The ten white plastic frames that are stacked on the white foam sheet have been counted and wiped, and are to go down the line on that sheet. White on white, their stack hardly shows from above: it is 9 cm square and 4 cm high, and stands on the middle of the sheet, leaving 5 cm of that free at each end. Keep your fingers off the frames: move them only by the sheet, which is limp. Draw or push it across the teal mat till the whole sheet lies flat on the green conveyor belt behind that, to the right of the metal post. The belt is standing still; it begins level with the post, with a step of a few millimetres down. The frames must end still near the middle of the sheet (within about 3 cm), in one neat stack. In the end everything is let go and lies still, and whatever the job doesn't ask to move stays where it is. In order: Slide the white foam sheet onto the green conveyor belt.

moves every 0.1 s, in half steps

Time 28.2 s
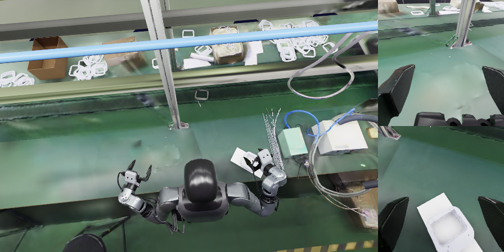C570 R576734300461559571588503547081e583730236 L441736290529525593596495472082e461745227

R508504491500496500460
R515510483499492498460
R533522460501482496466
R549530444501476491485e483476438
R568552424503464489495e488454430
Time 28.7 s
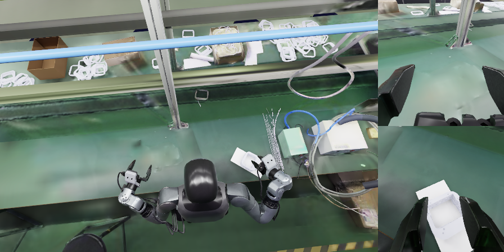C570 R583740292456562565584502555035e581728230 L441736290529525593596495472082e461745227

R572562416505452488500
R564574423509448489500
R556580432509448489500
R540576447508458491500
R532568456506466494500
